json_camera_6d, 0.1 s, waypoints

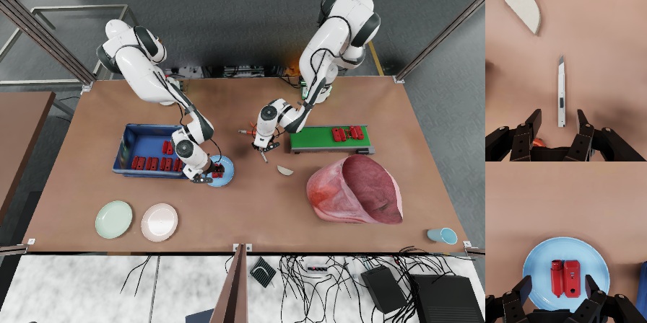R -158 66 986, 14 34 93, -99 7 12, 80. L 117 -89 1075, 1 34 94, -91 40 -13, 54. Camera 1056, -2 -34 -94
{"right": {"position": [-0.158, 0.066, 0.986], "rotation": [0.022, 0.939, -0.344, -0.990, 0.068, 0.123], "gripper": 0.080}, "left": {"position": [0.117, -0.089, 1.075], "rotation": [0.423, 0.850, -0.315, -0.906, 0.402, -0.131], "gripper": 0.054}}

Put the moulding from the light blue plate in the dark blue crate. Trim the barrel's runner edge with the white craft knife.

{"right": {"position": [-0.155, 0.076, 1.013], "rotation": [0.034, 0.940, -0.338, -0.991, 0.075, 0.108], "gripper": 0.080}, "left": {"position": [0.118, -0.090, 1.075], "rotation": [0.420, 0.850, -0.318, -0.907, 0.399, -0.131], "gripper": 0.054}}
